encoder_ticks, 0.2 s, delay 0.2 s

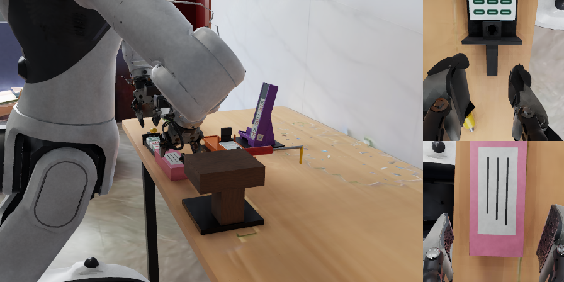R joints -43 -41 3 -118 -52 -17 40, 208 -3 62, -3 62 -78, 100 4 0, 82. L joints -13 -5 56 -118 65 -29 -12, 201 302 60, 1 -38 -93, -100 -3 0, 34. Camera -75 -1043 442, 33 89 -31, 94 -34 0
1556,1579,2083,707,1459,1857,2500,82,1906,1990,2685,710,2789,1719,1909,34

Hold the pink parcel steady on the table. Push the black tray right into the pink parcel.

1541,1564,2068,750,1421,1850,2462,82,1944,1931,2697,747,2784,1776,1937,30
